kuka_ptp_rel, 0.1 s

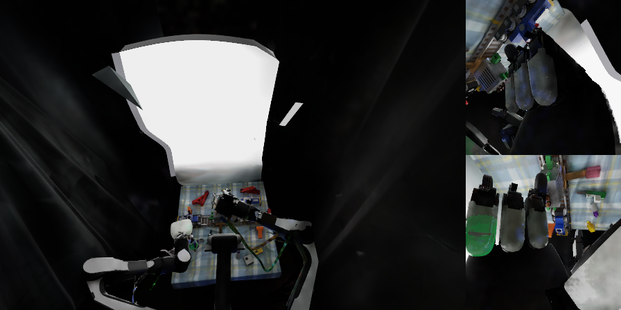R joints 5 -92 74 -28 -69 -47, 435 -38 167, -46 -1 -89, -84 -32 44, 90, tips 48 137 67, 57 20 76, 27 85 -6, 44 78 -15, 57 75 -29. L joints 33 -56 30 93 73 -58, 380 167 81, 26 -56 -79, 94 34 8, 68, tips 35 -119 75, 40 -28 83, 19 -77 4, 34 -75 -9, 48 -74 -22. Camera -47 -45 1183, 64 0 -77, -3 -100 -3

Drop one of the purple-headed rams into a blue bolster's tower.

R: GRIP(95.0)
L: PTP_REL {A1 1.16, A2 -1.01, A3 0.80, A4 0.58, A5 0.26, A6 -1.08}
L: GRIP(64.7)
